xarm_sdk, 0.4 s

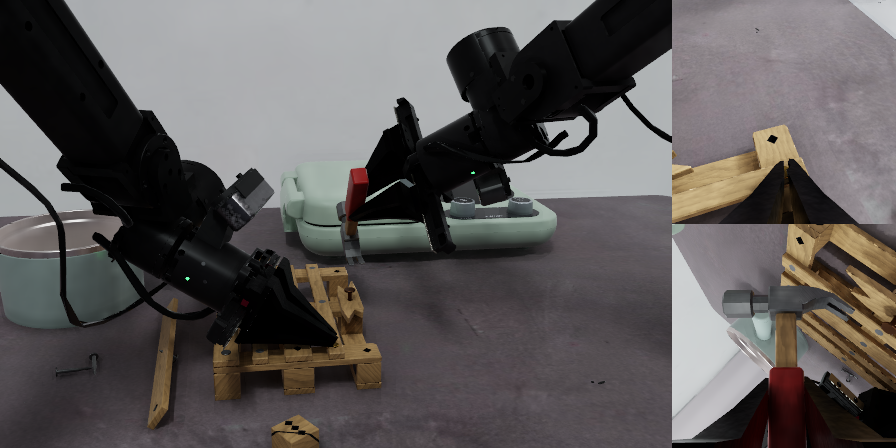R 403 -49 133, 40 75 -53, -75 -6 -66, 20. L 285 1 49, -24 -84 -48, -96 28 -2, 3. Camera -227 59 315, 94 -13 -30, -13 -99 0
right.set_servo_cartesian([402.6, -49.5, 133.1, -128.8, 32.6, -51.9])
right.set_gripper_position(192)
left.set_servo_cartesian([285.3, 1.3, 48.9, -177.8, -61.3, -108.3])
left.set_gripper_position(33)

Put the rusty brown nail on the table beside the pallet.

right.set_servo_cartesian([399.0, -82.8, 113.1, -135.8, 18.8, -50.9])
right.set_gripper_position(79)
left.set_servo_cartesian([323.5, -6.3, 68.2, -179.8, -49.8, -105.4])
left.set_gripper_position(183)
